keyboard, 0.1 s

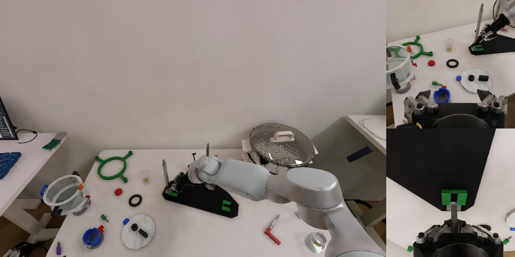R -133 785 491, -68 71 20, -28 0 -96, 12. L -415 611 176, 31 65 70, 91 0 -41, 90. Camera 833, -1 65 76, 100 1 0

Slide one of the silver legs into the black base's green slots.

R> x12
